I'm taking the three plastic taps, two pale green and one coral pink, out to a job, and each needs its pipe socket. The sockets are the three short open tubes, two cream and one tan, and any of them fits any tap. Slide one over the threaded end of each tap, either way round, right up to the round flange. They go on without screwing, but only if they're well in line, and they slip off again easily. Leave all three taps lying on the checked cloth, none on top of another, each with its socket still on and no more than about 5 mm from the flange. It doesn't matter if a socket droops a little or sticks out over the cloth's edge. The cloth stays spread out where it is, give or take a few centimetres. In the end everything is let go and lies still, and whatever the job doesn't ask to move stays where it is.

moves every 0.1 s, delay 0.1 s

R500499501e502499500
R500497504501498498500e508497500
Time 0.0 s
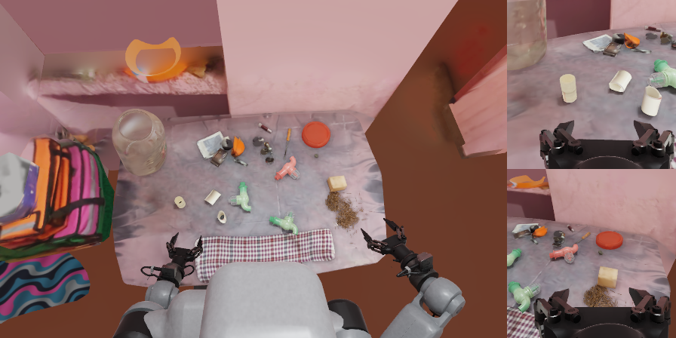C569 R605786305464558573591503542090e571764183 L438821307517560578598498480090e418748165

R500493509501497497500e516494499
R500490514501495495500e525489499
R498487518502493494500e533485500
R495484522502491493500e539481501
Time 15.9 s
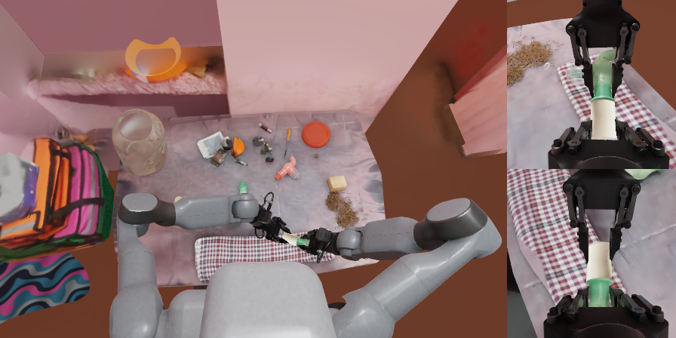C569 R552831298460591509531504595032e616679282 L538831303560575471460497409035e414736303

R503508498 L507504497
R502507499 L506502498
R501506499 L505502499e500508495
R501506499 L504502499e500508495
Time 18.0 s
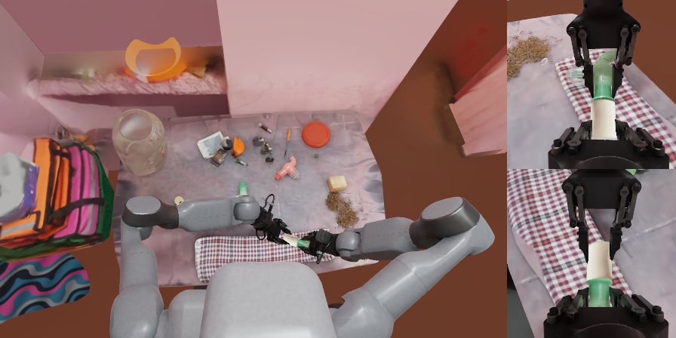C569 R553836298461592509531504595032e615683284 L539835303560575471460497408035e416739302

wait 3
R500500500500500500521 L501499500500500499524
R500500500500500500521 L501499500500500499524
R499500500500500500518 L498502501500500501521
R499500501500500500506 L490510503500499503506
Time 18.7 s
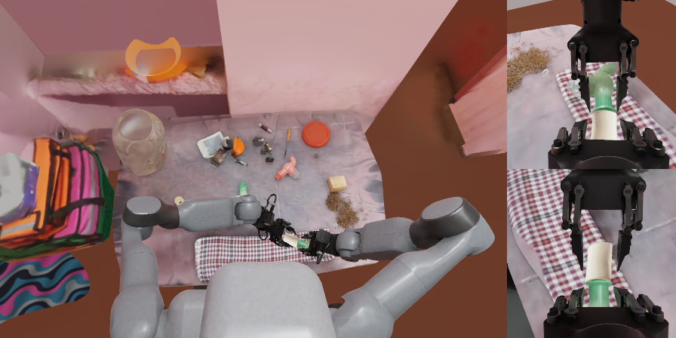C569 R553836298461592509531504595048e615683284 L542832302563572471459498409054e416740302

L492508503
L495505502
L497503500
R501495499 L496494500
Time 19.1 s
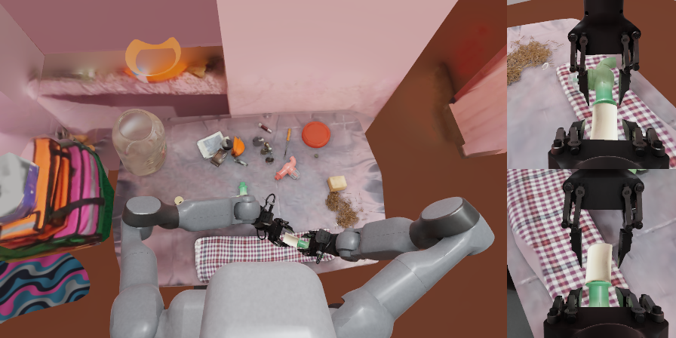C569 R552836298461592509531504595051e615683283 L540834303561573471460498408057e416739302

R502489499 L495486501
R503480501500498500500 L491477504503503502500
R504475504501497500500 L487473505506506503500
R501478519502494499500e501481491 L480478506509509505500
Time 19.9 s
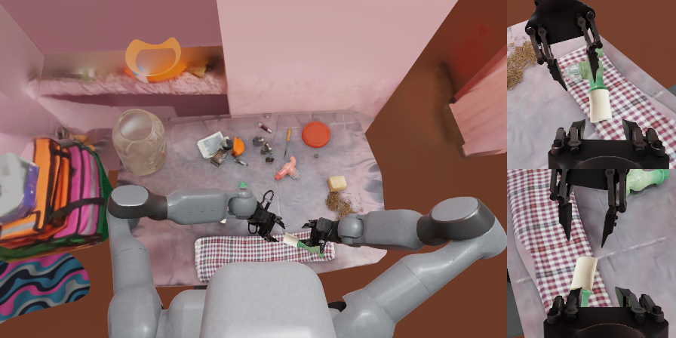C569 R552825306462592505520502598051e614673282 L528824306548584475446506416057e410725307

R495495539503487497500 L473494506511512507500
R495497536503487497500 L473495506512513508500
R495498536503487497500 L473496506512513508500
R495499534502487497500 L474496505512513508500
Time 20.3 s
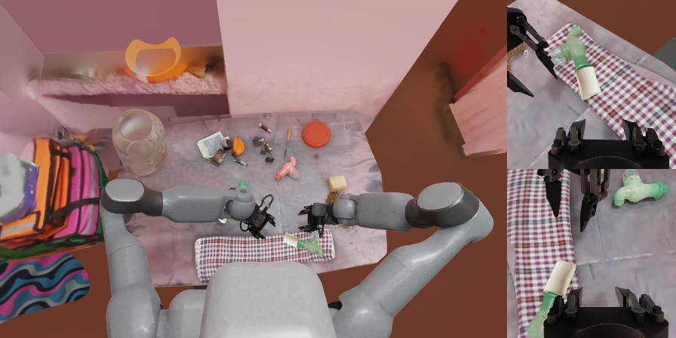C569 R550823320465593502503499600051e607670290 L517822309535592482432512428057e409717309

R494499534502486497500 L475497504512512508500
R495499533503486497500 L476497503511513508500
R495499533503487497500 L475497503511513508500
R495500532502487497500 L475497505512513508500
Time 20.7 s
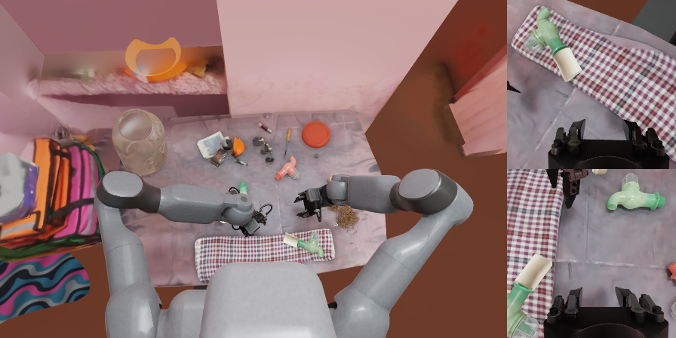C569 R548822334468595498484496599051e598670297 L506821312521598494419514444057e410707312

R494500533502487498500 L474498504511513509500
R494501533502487498500 L475498504511513509500
R495501533502487497500 L474498505512512508500e502487502
R495501534503487497500 L474499504512512508500e500490501
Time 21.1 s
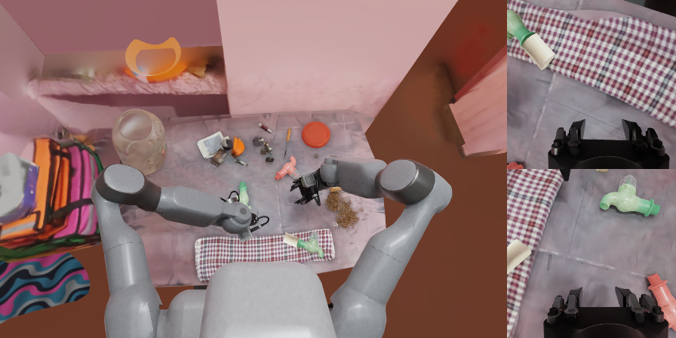C569 R545822347472596494466495594051e589672304 L496821315509599509408512462057e412699313

R494501535503487497500 L472499503511512508500
R494502534502487497500 L473499504511513508500
R493501535502488497500 L472499504510512508500
R494502532502490497500 L474500504509511508500e499496500
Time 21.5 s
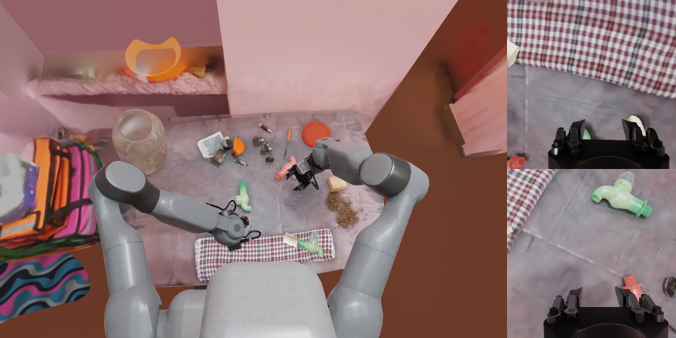C569 R542822361476597492449494586051e580675309 L485820317501597525402506481057e413694314

R495502524502492498500 L481500503507508506500e494504498
R496502519501493499500 L485501500505505504500
R497501516501495499500 L486500501504505503500
R497501516501496499500 L487500502504505503500e491504497
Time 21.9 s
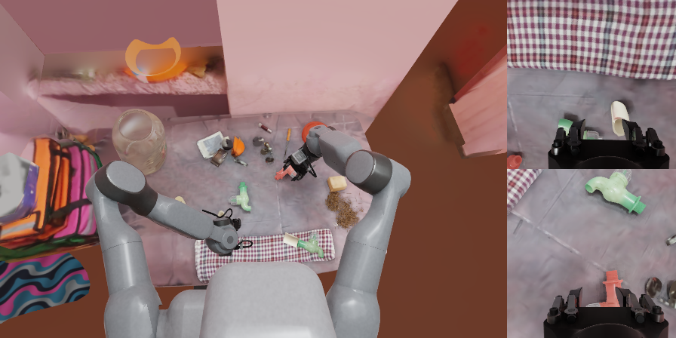C569 R539822371479598492440494579051e573680313 L477821319497594535400499492057e412694314

R497501512501496499500 L491499502504504503500e488509496
R499501510501497499500 L493501498501502502500
R499500507e502509501 L496500499501502501500
R499500506500498500500e504509500 L495500501502502501500
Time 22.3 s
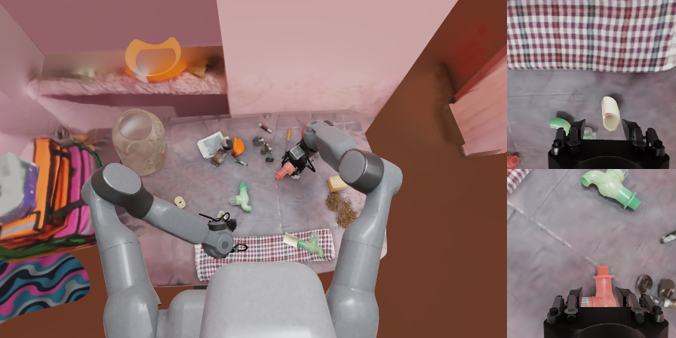C569 R538822376481598492436494576051e571683314 L473820320495592540400496497057e409695313

R499501506 L495500501502502501500e488509495
R500501506500498500500 L495500501501502501500e484512493
R500501506 L495501499500502501500
R499500505 L497499500
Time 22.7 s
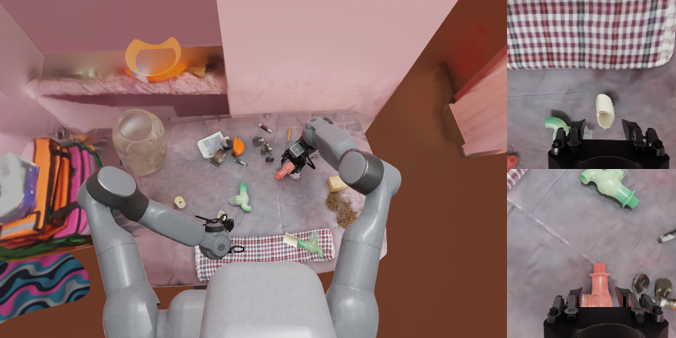C569 R538822378481598492434494575051e571685314 L471821320495591542400495499057e405698311

R499500502 L498500500e494506497
Re505503499 Le494507497
Re505503499
hold
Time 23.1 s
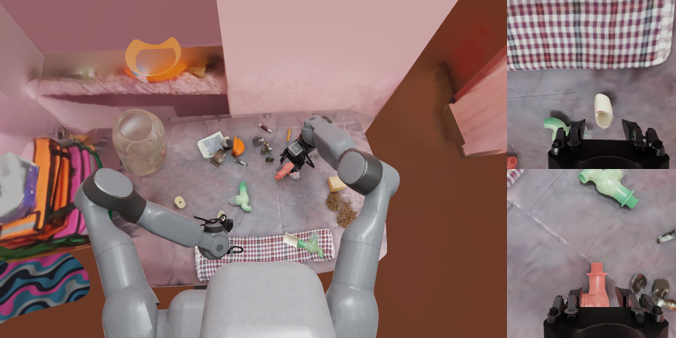C569 R537822379481598492434494574051e571686315 L470821320495591542400494500057e403699310

R502500501
hold
hold
hold
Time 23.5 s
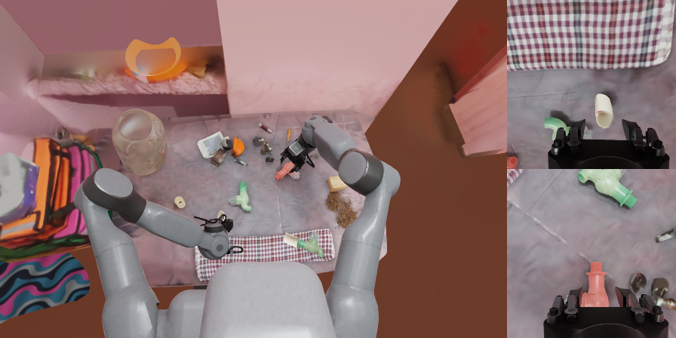C569 R537822379481598492434493575051e571687314 L470821320495591542400494500057e403699310

hold
hold
hold
R499507499501499499500 L499506502501500500500
R498514499 L499513505
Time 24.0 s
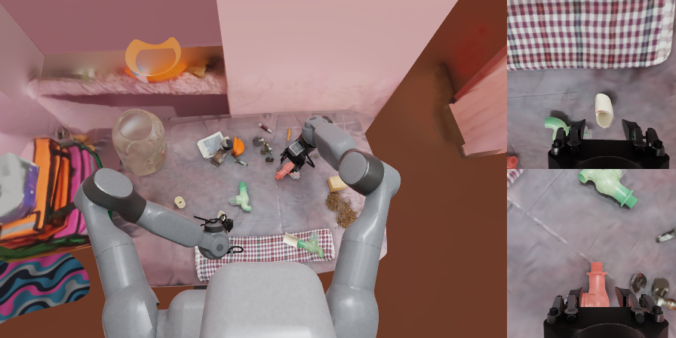C569 R538822379481598492434493575051e571687314 L470821321495590542400494500057e403700310

R495521496 L499519507
R495522497 L500519509e493523494
R496519497 L500517508e491524493
R496515498e501516500 L499514506
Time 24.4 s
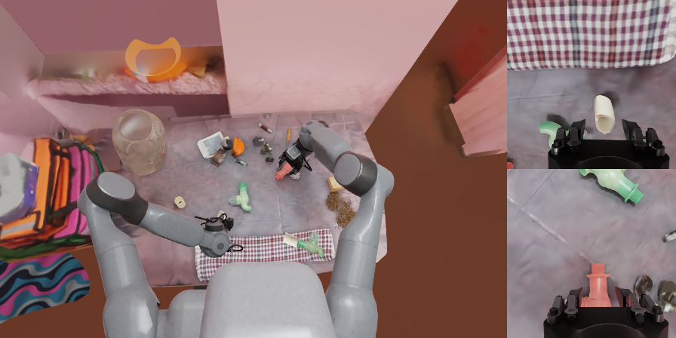C569 R536830378482598492433493574051e570692315 L470828324495590543400494501057e403705309

R497511499e503514499 L501509505
R496509499 L502507504
R498508500 L503506503e495513495
R498507500 L502506503e493514494
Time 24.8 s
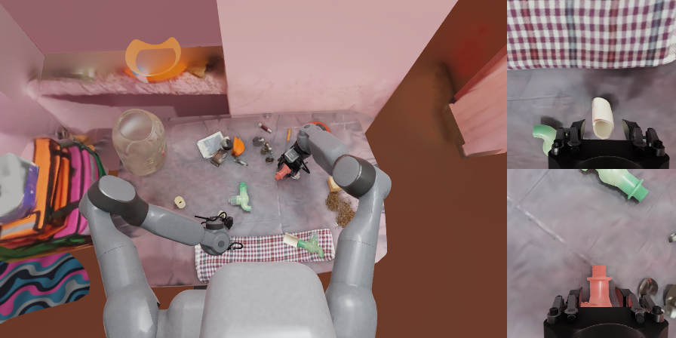C569 R536834378482598492433494574051e570696315 L470831326495590543400494501057e402709308

R497505500 L499506501
R497505500 L500505502
R496505500 L501505502
R496505499e503509499 L502504503
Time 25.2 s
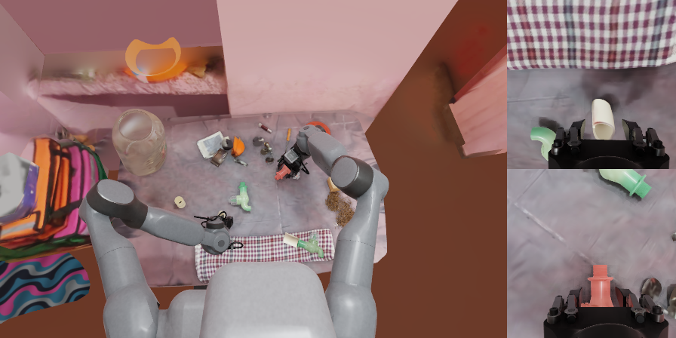C569 R535836378482598492433494574051e569698315 L469833326494590543400494500057e400712306

R497503500e504507498 L502502501e497507497
R498501500 L502501500e497506497
hold
hold
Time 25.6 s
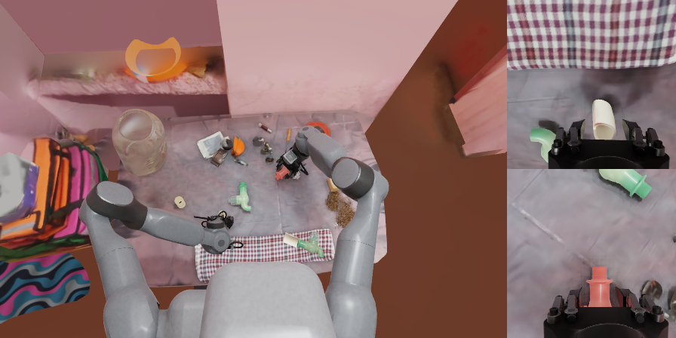C569 R534837378482598492433494574051e570700315 L470834327495590543400494500057e400714306

hold
R500500500500500500460 L501500500500500500460
R500500500500500500460 L501500500500500500460
R500500500500500500460 L501500500500500500460
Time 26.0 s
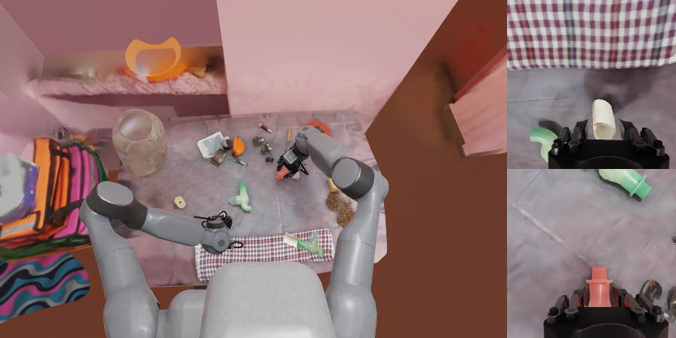C569 R534837378482598492433493574036e570700315 L470834327495590543400494500039e400714306

R500500500500500500469 L500500500500500500469
R500500500500500500469 L500500500500500500469
R500500500500500500469 L500500500500500500469
R500493500 L500493500
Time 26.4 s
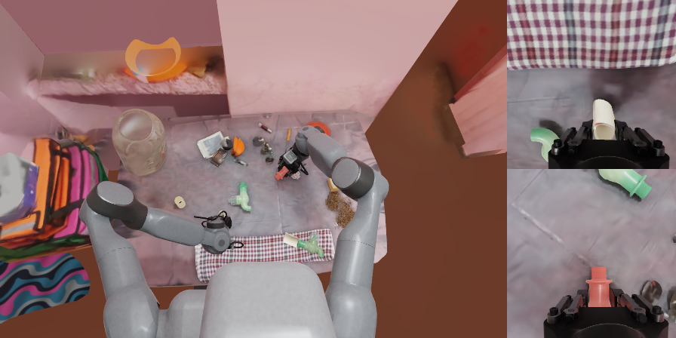C569 R534837378482598492433493574032e570700315 L470834327495590543400494500031e399714306

R500487500 L500486500499499500490
R495481491500505500490 L502484499495496497490
R490479480500510500490 L503486498492493495490
R485482469500512501490 L504488498491491493490
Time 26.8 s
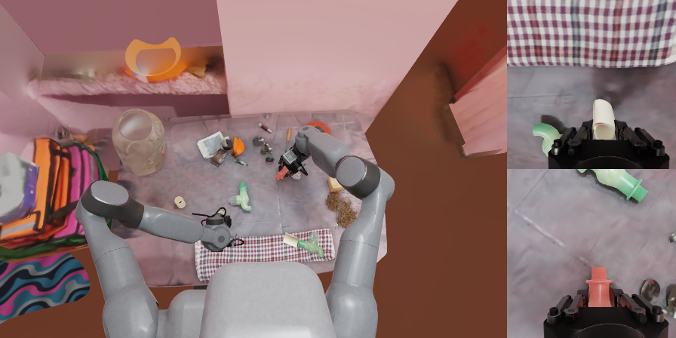C569 R534833375483598493437494578032e573695314 L470830326495593538400496496031e397712305

R485485467500512501490 L507489496490491493490e483500489
R488490473499508501490 L505492498493493495490
R488492474500509501490 L505493497493492495490
R487492472501514501490 L505495492489490493490
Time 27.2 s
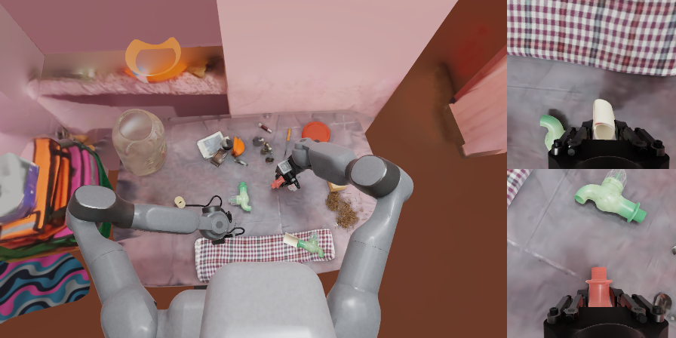C569 R531829364482598496451494587032e579686311 L472827324499597525401503484031e391711301

R488494475499509502490 L505495497493494495490
R488494476499508502490 L504496498493493495490
R488494474501513500490 L506496491489490493490
R484494464500515501490 L506496494488489493490
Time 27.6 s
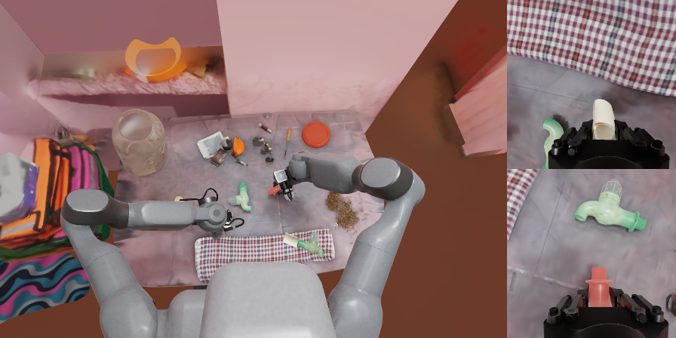C569 R528827353481598500466493594032e584683309 L474825320505599511404508472031e388712299

R483495463499515502490 L507497493488489493490
R484496464499515501490 L508497494488488492490
R484497464499514501490 L507498494488488492490
R483498462499514501490 L506498494488488493490
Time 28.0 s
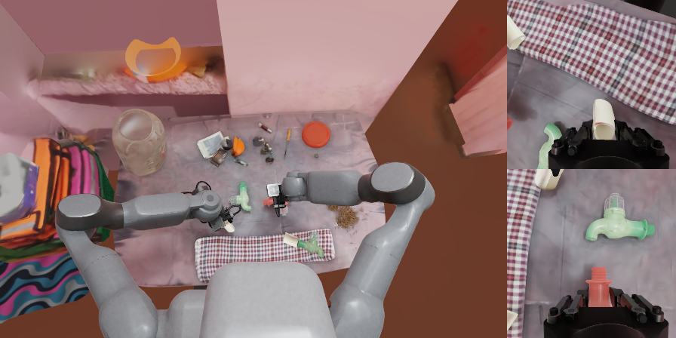C569 R523825339482598505489493599032e589683306 L477824316515599494412511455031e385714296

R484499463499515501490e499503501 L506499494488489493490
R483499462499515502490e493501504 L507499493488489492490
R486500462500513500490 L506500494488488492490
R486501461499514500490 L506501493488488493490
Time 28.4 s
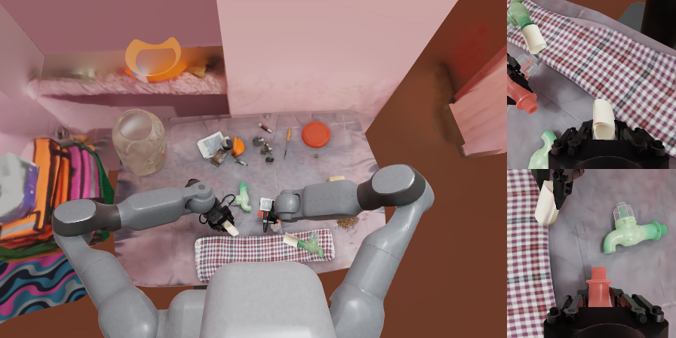C569 R518825325482598510512492599032e590686306 L480823312528594479421510439031e382717292

R483502459498514501490e488513508 L507501493488488493490
R489502473499508501490e481497510 L504501497493493496490e497511492
R490503474500506500490 L503501498493494496490e497511492
R490503474500510499490 L507500494491492494490
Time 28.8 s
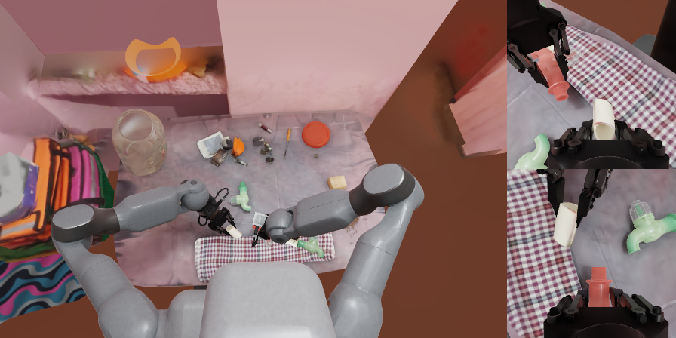C569 R514825312484598512529493595032e586690309 L483823309539587470431506428031e380721289

R487503470498508501490e478506510 L502502495493493496490
R487503476499506501490e476502511 L502502496494494497490
R494504482500505499490 L504501498495495497490
R493505481500504500490 L503502498496495497490
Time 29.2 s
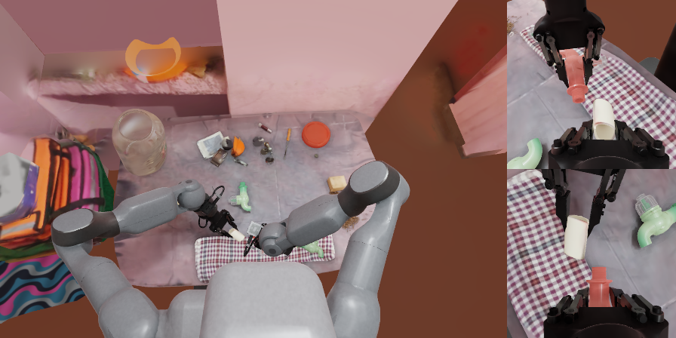C569 R510827303485598514541493591032e579693312 L484824307547581465438502421031e379724287

R493503484500504500490 L503501499496496498490
R494502487499503500490e489505504 L501501499497497498490
R494502490499502501490e490504503 L502501499
R497503493 L501501499498498499490
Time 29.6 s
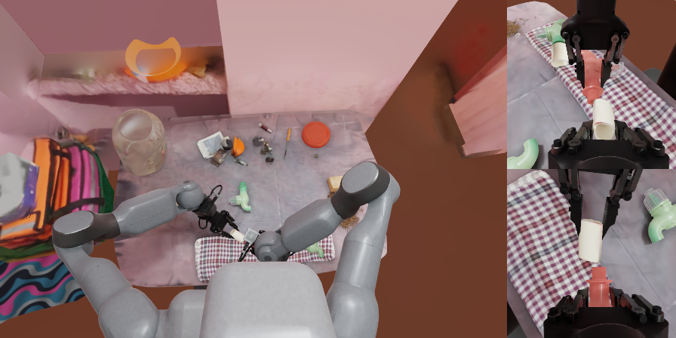C569 R507828298486598515546494588032e576697313 L486824306552577463442500418031e379725286

R499504492500502500490 L502500500
R499504492 L501501500499499499490
R498503492499502500490 L502500498499499499490
R497502494 L501501499498498499490
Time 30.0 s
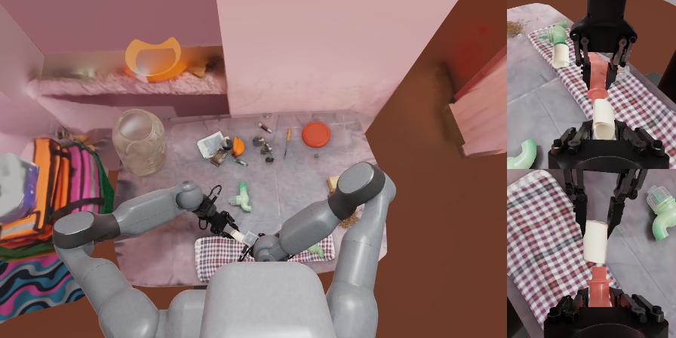C569 R507829295486598515548493587032e574699314 L486824305553576462444498417031e379726285

R497502496
R499501497
hold
hold
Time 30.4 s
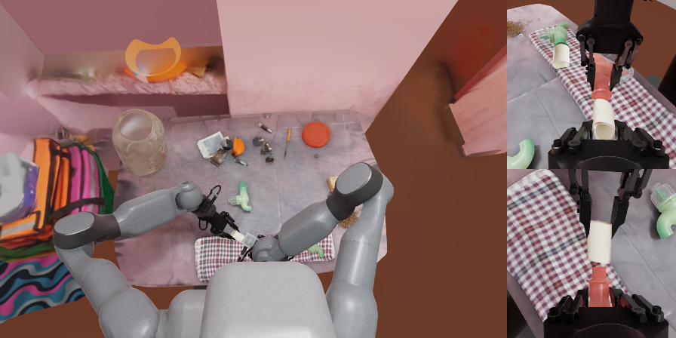C569 R506830294486598515549494587032e574701314 L486825305554575462445497417031e379726285

hold
R499500500500501499490 L502500500
R499499499 L504500499501499500490
R498499500 L506500497
L507501495
L505504497
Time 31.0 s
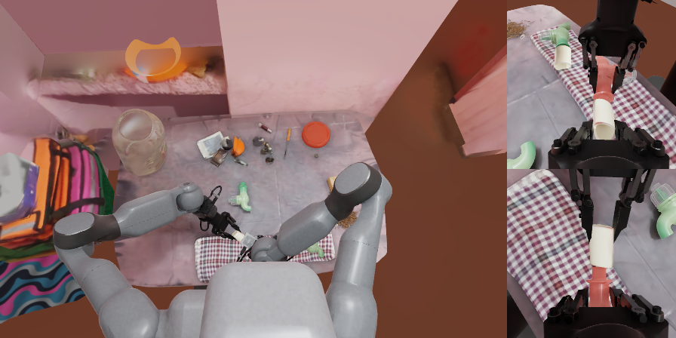C569 R506829294487598515550494587032e573701314 L488825305555575463446498416031e379726285

L504506497
L501508498
Re503506499 L501509498
Re504506498 L502508498499500499490
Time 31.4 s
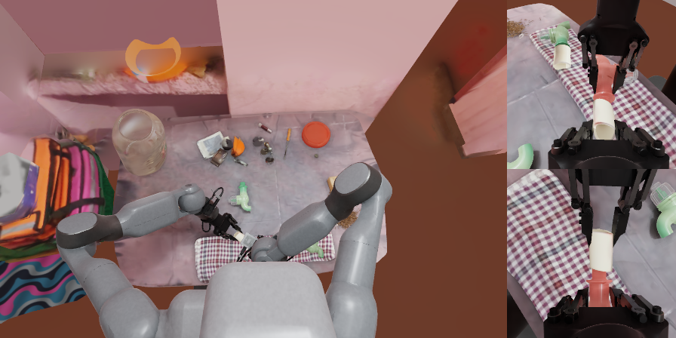C569 R506829294487598515550494587032e573701314 L489827304555575463446498416031e380728285

L502508499498500497490
L501507500495500492490
L501507500492500488490
L499506500491499486490
